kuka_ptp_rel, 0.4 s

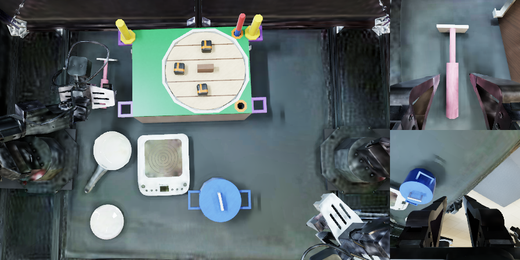R joints 35 -32 29 -1 73 1, -148 -255 250, -19 29 -94, -82 -57 -1, 24. L joints 33 -13 62 60 30 -105, 219 295 48, 57 -9 -82, -8 -100 5, 43. Camera -1 0 851, 11 1 -99, 0 -100 -1

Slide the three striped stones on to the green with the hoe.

R: GRIP(24.8)
L: PTP_REL {A1 3.37, A2 6.48, A3 -0.02, A4 13.49, A5 -3.65, A6 -11.87}
L: GRIP(44.4)
